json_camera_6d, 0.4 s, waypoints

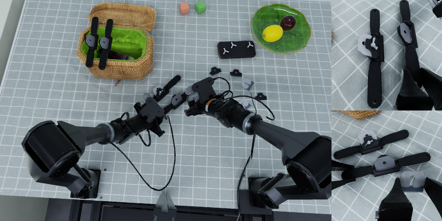R 109 -35 870, -31 -20 93, 89 -42 20, 44. L -21 15 889, 52 -21 83, 65 73 -22, 24. Camera 878, 0 -30 -95
{"right": {"position": [0.109, -0.035, 0.870], "rotation": [-0.349, -0.887, -0.302, 0.886, -0.417, 0.202], "gripper": 0.044}, "left": {"position": [-0.021, 0.015, 0.889], "rotation": [0.561, -0.651, -0.511, 0.646, 0.731, -0.222], "gripper": 0.024}}

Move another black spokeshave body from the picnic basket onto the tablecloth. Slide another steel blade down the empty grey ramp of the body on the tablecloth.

{"right": {"position": [0.082, -0.020, 0.877], "rotation": [-0.446, -0.782, -0.435, 0.796, -0.569, 0.207], "gripper": 0.039}, "left": {"position": [-0.024, 0.017, 0.900], "rotation": [0.548, -0.663, -0.510, 0.658, 0.718, -0.226], "gripper": 0.000}}
